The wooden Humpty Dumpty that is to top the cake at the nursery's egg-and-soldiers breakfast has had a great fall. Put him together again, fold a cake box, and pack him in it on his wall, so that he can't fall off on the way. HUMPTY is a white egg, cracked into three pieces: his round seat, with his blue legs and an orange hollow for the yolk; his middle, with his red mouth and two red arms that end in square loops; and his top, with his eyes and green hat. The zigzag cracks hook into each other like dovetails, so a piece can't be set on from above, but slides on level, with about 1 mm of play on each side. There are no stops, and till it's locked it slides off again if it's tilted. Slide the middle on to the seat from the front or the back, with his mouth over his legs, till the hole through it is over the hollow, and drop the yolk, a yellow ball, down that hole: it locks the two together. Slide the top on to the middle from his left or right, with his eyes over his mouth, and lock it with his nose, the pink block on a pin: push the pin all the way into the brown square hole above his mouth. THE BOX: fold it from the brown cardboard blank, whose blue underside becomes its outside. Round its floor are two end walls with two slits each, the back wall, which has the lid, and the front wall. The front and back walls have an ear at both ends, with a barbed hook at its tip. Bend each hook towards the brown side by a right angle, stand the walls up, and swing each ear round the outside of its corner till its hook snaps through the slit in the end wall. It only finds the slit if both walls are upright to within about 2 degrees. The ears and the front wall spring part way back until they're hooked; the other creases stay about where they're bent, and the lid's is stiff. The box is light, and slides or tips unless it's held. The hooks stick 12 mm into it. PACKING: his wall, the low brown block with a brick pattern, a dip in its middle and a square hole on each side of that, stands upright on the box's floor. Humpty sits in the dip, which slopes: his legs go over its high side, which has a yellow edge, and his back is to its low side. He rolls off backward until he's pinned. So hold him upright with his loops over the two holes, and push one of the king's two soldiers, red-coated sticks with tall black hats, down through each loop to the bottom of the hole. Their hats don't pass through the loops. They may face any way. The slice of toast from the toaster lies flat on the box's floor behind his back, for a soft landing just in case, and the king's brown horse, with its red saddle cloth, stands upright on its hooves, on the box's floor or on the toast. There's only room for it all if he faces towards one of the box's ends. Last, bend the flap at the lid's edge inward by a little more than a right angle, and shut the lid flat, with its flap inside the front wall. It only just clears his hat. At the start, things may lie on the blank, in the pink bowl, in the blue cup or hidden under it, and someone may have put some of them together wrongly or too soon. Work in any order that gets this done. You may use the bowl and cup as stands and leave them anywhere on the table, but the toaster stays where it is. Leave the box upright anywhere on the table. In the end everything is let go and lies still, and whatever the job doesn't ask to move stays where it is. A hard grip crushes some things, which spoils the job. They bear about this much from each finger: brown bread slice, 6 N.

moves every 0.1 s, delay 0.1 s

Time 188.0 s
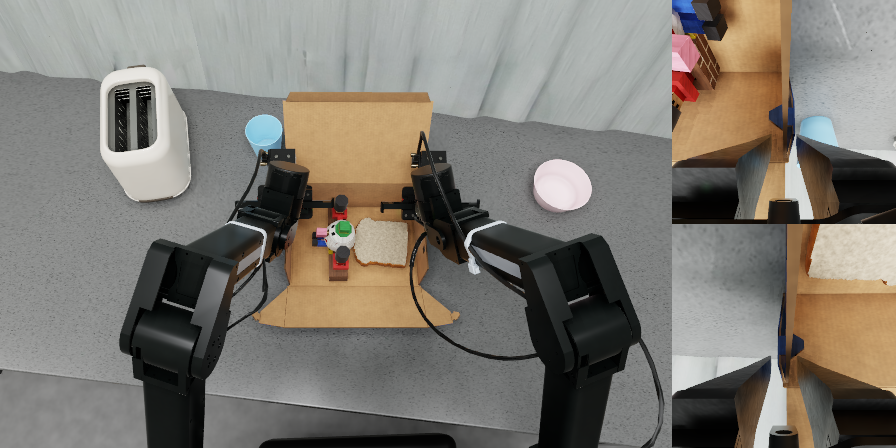C567 R542720356501576565400500502022 L481722356501576565400501500021

L499502498
L499502498
hold
R503482487 L499482487
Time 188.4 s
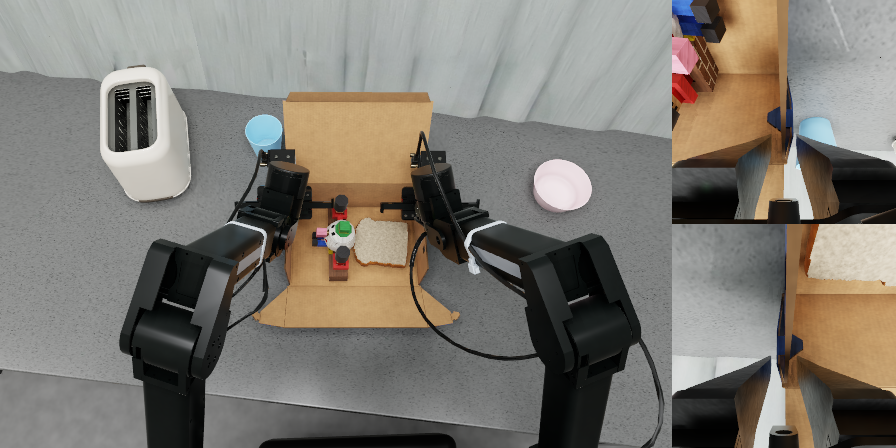C567 R542720356500576565400500501022 L481722355500576565400500500021

R507464474499500501500 L498462475499500499500
R524461474497501504500 L496447473498499494500
R540472476494501506500 L493446475496497489500
R551482474491502506500 L490452471492496486500
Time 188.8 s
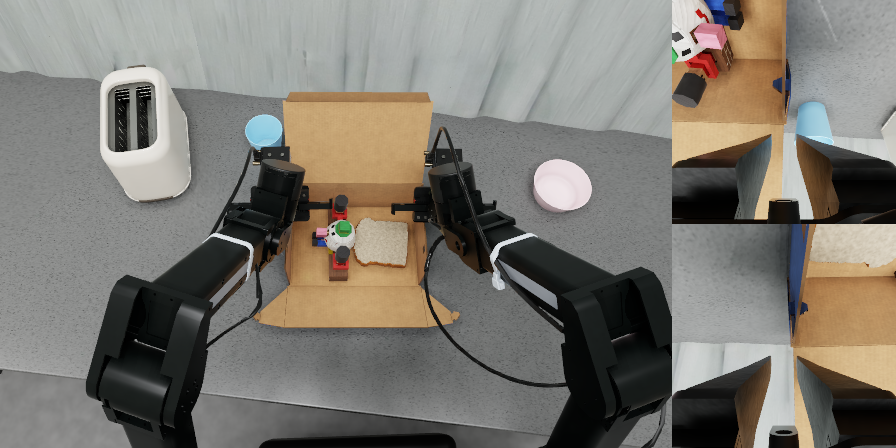C567 R550706348497577563400495502022 L479704347504577564400507498021

R551482473491501506500 L489454468490496485500
R544483470491499509500 L487460461488496481500
R544486466490500511500 L485466455487495477500
R539494457488501514500 L484488448485494473500
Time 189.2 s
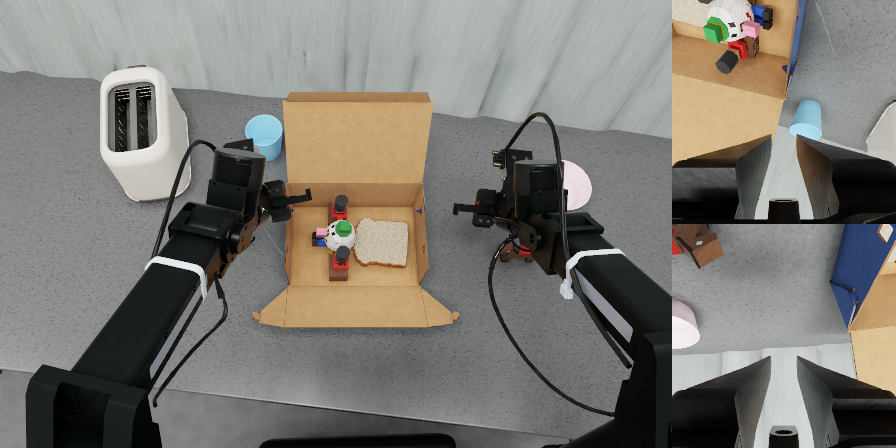C567 R568699340492582557401487506022 L475688336516581557404526490021

R533499451486502517500 L484505444485494471500
R517511445485503521500 L486524449486494473500
R504520443485504524500 L489532457489495475500
R484529449487504523500 L492539466492496479500
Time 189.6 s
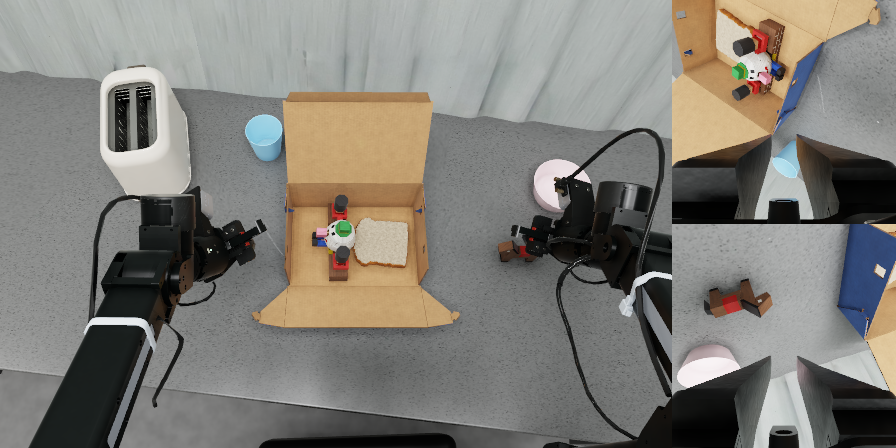C567 R581701319473587541409464518022 L468694313541580543422556471021

R472533458490505521500 L493541473494497482500
R463534469494505517500 L494545480497497485500
R461533477496506514500 L494548483498498487500
R463528485498505511500 L496542487500499490500
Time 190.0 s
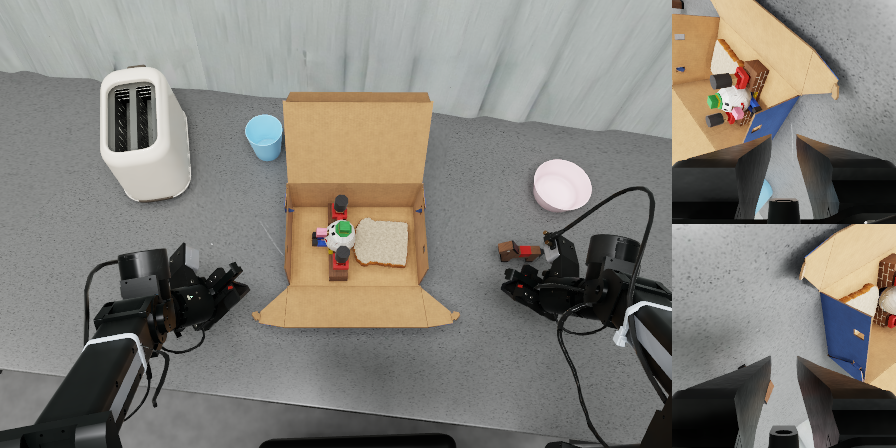C567 R570716304457584532420448528022 L465714302555575538437567459021

R468524489498504510500 L496534491501500492500
R477517494499503507500 L497523495502500494500
R483512495499503506500 L498517497503501495500
R491505499500502503500 L500507500503501497500
